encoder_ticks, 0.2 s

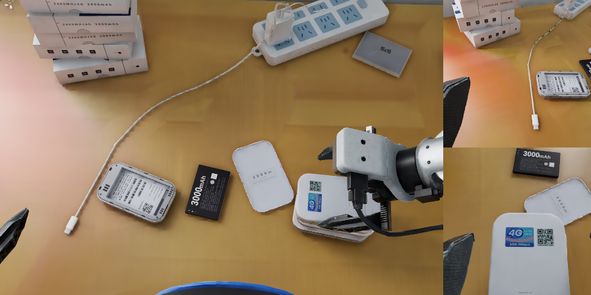R joints -41 -58 31 1 26 21 69, 284 -108 112, 4 71 -70, 100 -6 0, 82. L joints 0 26 59 -35 -3 56 -81, 233 278 166, 87 -39 -30, -39 -92 6, 82. Camera 42 8 739, 42 2 -91, 4 -100 0
1580,1388,2401,2060,2346,2285,2835,82,2051,2343,2723,1652,2012,2680,1122,82

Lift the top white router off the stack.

1590,1397,2410,2068,2336,2276,2828,82,2051,2343,2723,1652,2012,2680,1122,82
